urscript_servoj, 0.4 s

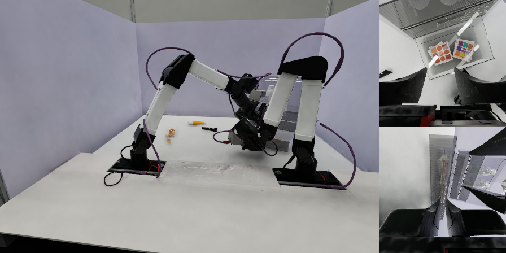R joints 69 91 14 26 70 -41, 226 -197 53, 95 -16 -26, 26 -2 97, 10. L joints -60 118 94 -16 -10 -8, 301 -160 108, 52 -55 -65, -73 -68 -1, 74. Camera -674 9 403, 94 13 -32, 14 -99 0
servoj([1.1973, 1.5942, 0.2416, 0.4607, 1.2186, -0.7216]) # right
rq_move(227) # right
servoj([-1.0488, 2.0677, 1.6377, -0.2843, -0.1675, -0.1401]) # left
rq_move(36) # left

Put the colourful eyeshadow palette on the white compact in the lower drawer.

servoj([1.0941, 1.6491, 0.1920, 0.7424, 1.1423, -0.9195]) # right
rq_move(255) # right
servoj([-0.9777, 1.8796, 1.4302, -0.2706, -0.2427, -0.2116]) # left
rq_move(39) # left
